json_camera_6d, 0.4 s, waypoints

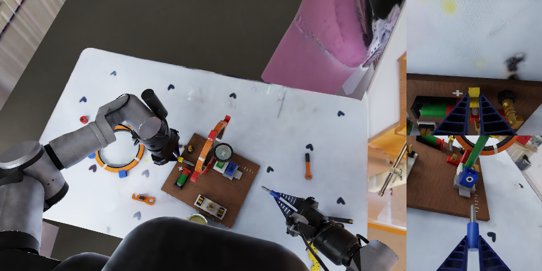R 231 189 817, -62 -45 65, 46 -87 -16, 14. L -92 75 911, 23 45 86, 38 -86 34, 14. Camera 915, 0 -37 -93
{"right": {"position": [0.231, 0.189, 0.817], "rotation": [-0.638, -0.200, -0.743, 0.461, -0.873, -0.161], "gripper": 0.014}, "left": {"position": [-0.092, 0.075, 0.911], "rotation": [-0.896, -0.246, 0.370, 0.377, -0.861, 0.341], "gripper": 0.014}}

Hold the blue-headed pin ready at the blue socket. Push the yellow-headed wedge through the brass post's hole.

{"right": {"position": [0.230, 0.175, 0.821], "rotation": [-0.641, -0.168, -0.749, 0.435, -0.883, -0.174], "gripper": 0.000}, "left": {"position": [-0.077, 0.071, 0.912], "rotation": [-0.871, -0.297, 0.391, 0.434, -0.838, 0.331], "gripper": 0.000}}
